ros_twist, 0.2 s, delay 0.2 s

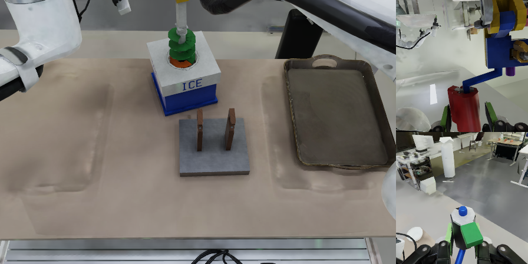R 693 36 607, 72 61 -34, 65 -76 0, 30. L 610 10 511, 30 -95 1, 95 30 0, 52. Camera -13 -7 858, 51 -2 -86, -1 -100 2

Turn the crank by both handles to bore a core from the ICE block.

right_twist: {linear: {x: 0.000, y: 0.000, z: 0.000}, angular: {x: 0.00, y: 0.00, z: 0.00}}
right_gripper: {position: 0.000}
left_twist: {linear: {x: 0.006, y: -0.005, z: -0.003}, angular: {x: 0.00, y: 0.00, z: 0.00}}
left_gripper: {position: 0.052}
